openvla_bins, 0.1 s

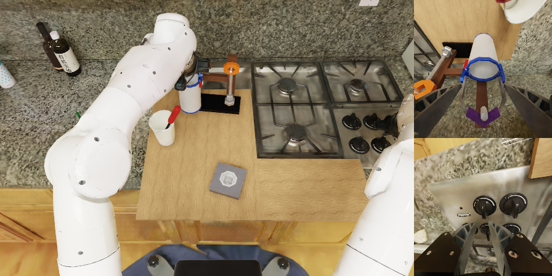R 599 -15 956, 23 29 93, -96 -6 26, 24. L -58 -215 912, 5 -3 100, -100 -8 4, 82. Camera 877, -3 -57 -82

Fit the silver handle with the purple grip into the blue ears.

128 128 128 128 128 128 76 128 128 127 128 128 128 248
